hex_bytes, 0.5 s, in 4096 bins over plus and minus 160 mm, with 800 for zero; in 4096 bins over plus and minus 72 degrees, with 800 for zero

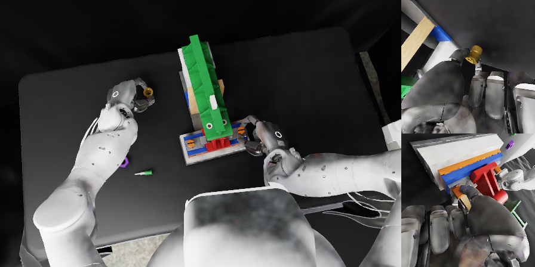R 126 1008 248, -58 77 27, -41 1 -91, 16, tips -41 -84 193, -39 -110 194, -23 -78 94, -2 -80 88, 17 -86 79. L -174 1053 389, 42 87 27, -54 0 84, 25, tips -51 79 190, -51 115 191, -27 82 91, -7 83 86, 12 89 76. Camera 1101, 0 97 23, 100 0 0

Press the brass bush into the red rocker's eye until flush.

800800800800800800E978008008008008008008008008008008008008008008007BA7A57DE8177D97F0E05800800800800800800800800800800800800800800800
